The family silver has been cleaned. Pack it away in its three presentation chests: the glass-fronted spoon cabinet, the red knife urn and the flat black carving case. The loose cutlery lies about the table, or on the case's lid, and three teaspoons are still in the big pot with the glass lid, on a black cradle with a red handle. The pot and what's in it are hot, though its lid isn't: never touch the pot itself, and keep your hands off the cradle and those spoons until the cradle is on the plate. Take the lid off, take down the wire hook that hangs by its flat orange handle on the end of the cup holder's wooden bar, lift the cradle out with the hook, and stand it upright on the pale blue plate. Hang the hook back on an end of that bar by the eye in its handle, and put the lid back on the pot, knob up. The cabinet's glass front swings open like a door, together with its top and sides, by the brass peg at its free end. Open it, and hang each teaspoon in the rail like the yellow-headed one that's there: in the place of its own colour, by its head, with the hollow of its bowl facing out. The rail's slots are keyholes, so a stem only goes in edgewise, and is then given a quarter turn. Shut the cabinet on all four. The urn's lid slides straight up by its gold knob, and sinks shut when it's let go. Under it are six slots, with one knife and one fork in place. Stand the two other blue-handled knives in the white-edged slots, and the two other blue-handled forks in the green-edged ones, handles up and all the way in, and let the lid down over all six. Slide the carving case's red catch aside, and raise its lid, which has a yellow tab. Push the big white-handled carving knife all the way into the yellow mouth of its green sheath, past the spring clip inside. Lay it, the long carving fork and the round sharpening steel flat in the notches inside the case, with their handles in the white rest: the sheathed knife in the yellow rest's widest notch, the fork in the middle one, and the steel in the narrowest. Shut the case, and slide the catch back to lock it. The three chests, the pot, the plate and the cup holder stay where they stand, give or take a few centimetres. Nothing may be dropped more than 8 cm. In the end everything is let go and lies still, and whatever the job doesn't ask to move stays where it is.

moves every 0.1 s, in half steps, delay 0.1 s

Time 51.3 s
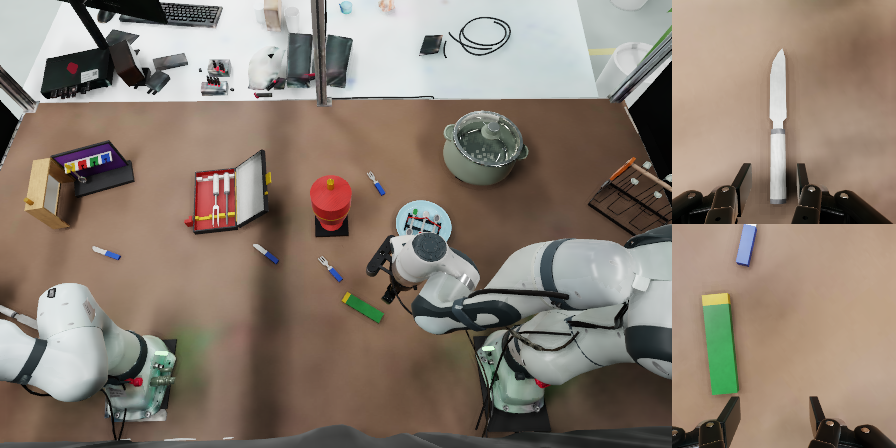C563 R538777331491599505557501582060e617629289 L243780330542589483463500407041e297659280

R456516443502492499500
R470512460500496500500 L499492508e494516477
R488506489 L499496498e491522466
R497502497 L497504493
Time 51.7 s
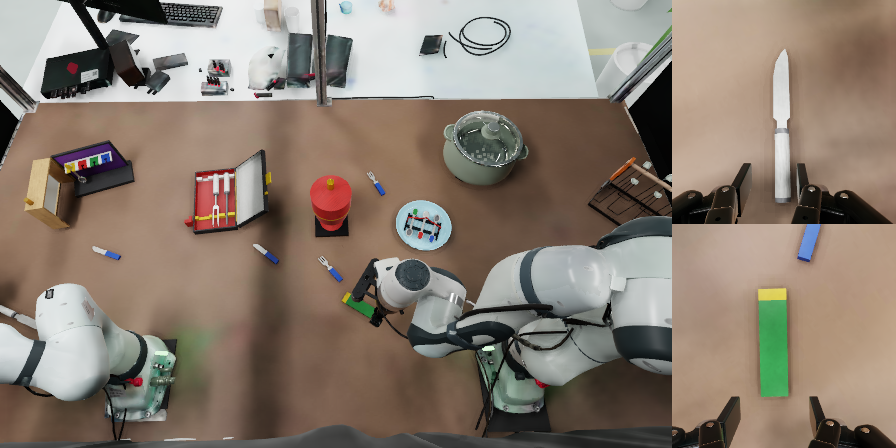C563 R531780322491599505553500585060e612630291 L243780331542589482462499407041e296661278

hold
L501494507
L501496502
L499502493
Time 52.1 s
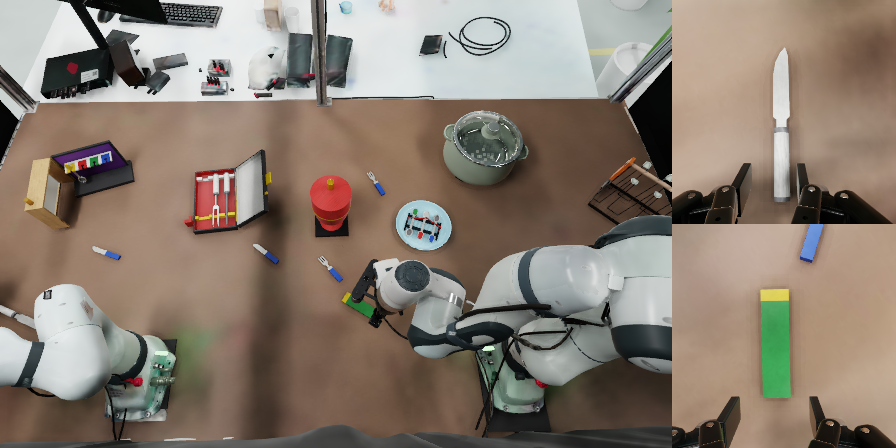C563 R531780322491599505553500585060e612630291 L243780331542589482462499407041e295663275

L499502496
L501500504
L501498504
hold
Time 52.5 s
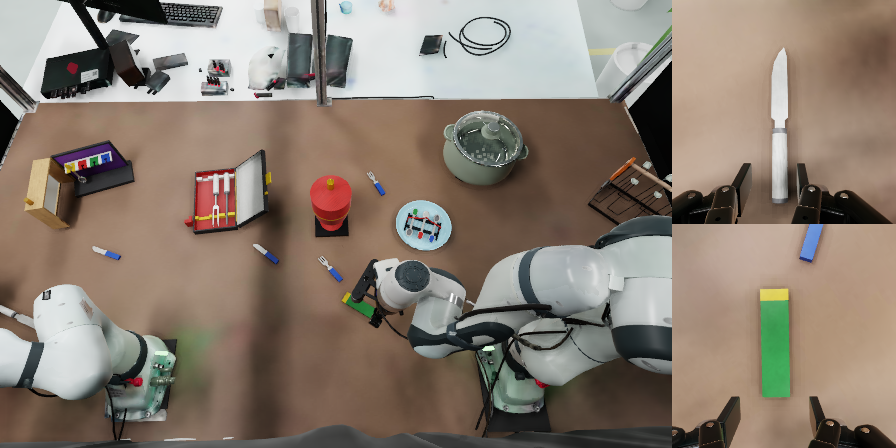C563 R531780322491599506553500585060e612630291 L243780331542589483462500407041e295663274

hold
hold
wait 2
R497514500 L506512498
R497528500 L513524494
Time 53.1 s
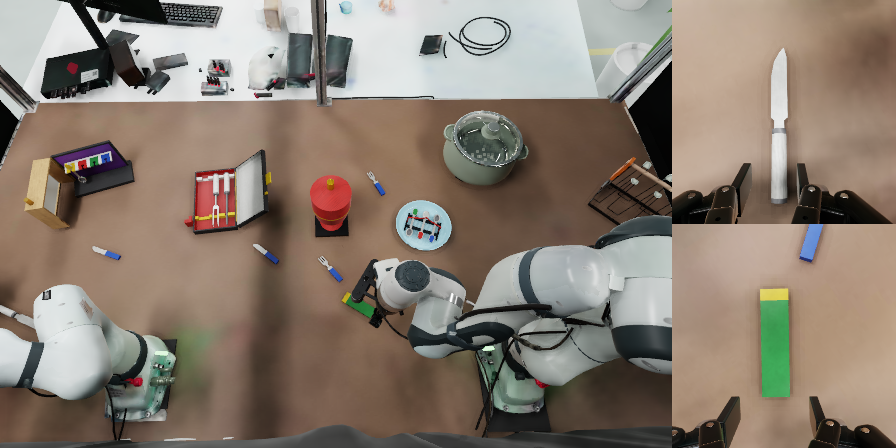C563 R531780322491599506553500585060e610630294 L243780330542589482462500407041e294664273

R493554501 L522550490
R488568502 L528564487e489536458
R488560502 L527558489e488540453
R491546505 L519544492
